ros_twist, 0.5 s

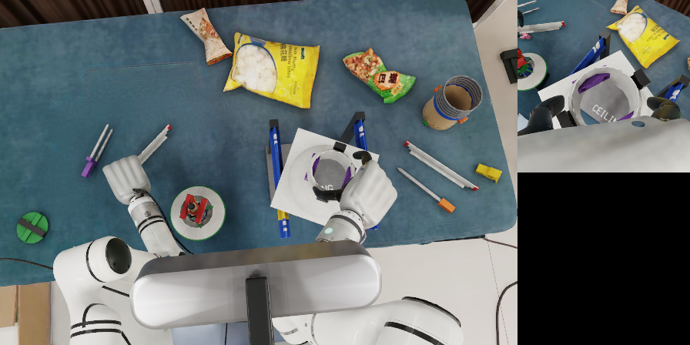R 364 -169 317, 54 36 -76, 56 -83 0, 91, tips -2 78 138, -10 158 146, -18 69 92, -34 75 80, -50 77 69. L 464 261 60, 21 -2 -98, 93 31 20, 29, tips -1 97 120, 17 124 146, 21 69 88, 37 74 78, 53 78 69. Camera 199 -6 1119, 22 -3 -97, -11 -99 0

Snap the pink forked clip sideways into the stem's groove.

right_twist: {linear: {x: 0.000, y: 0.000, z: 0.000}, angular: {x: 0.00, y: 0.00, z: 0.00}}
right_gripper: {position: 0.096}
right_thumb: {thumb_x: 0.000, thumb_y: 0.000, thumb_z: 0.000}
right_index: {index_x: 0.000, index_y: 0.000, index_z: 0.000}
right_middle: {middle_x: 0.000, middle_y: 0.000, middle_z: 0.000}
right_ring: {ring_x: 0.000, ring_y: 0.000, ring_z: 0.000}
right_little: {little_x: 0.000, little_y: 0.000, little_z: 0.000}
left_twist: {linear: {x: 0.006, y: 0.007, z: -0.017}, angular: {x: -0.02, y: -0.01, z: -0.02}}
left_gripper: {position: 0.027}
left_thumb: {thumb_x: 0.000, thumb_y: 0.000, thumb_z: 0.000}
left_index: {index_x: 0.000, index_y: 0.000, index_z: 0.000}
left_middle: {middle_x: 0.000, middle_y: 0.000, middle_z: 0.000}
left_ring: {ring_x: 0.000, ring_y: 0.000, ring_z: 0.000}
left_little: {little_x: 0.000, little_y: 0.000, little_z: 0.000}
